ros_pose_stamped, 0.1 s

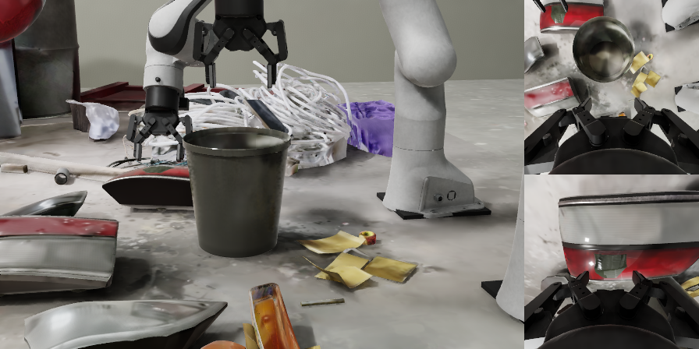R 573 -336 118, 10 39 -91, -96 27 1, 85. L 436 34 327, -3 -8 -100, -96 27 1, 85. Camera 569 1007 447, -16 -95 -27, -99 17 0
right_pose: {position: {x: 0.5727, y: -0.3364, z: 0.1177}, orientation: {x: -0.592, y: 0.779, z: 0.128, w: 0.163}}
right_gripper: {position: 0.0850}
left_pose: {position: {x: 0.4359, y: 0.0342, z: 0.3267}, orientation: {x: 0.604, y: -0.796, z: 0.023, w: 0.037}}
left_gripper: {position: 0.0850}

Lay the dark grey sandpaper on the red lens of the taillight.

right_pose: {position: {x: 0.5716, y: -0.3365, z: 0.1462}, orientation: {x: -0.592, y: 0.779, z: 0.129, w: 0.160}}
left_pose: {position: {x: 0.4361, y: 0.0341, z: 0.3268}, orientation: {x: 0.604, y: -0.796, z: 0.022, w: 0.036}}
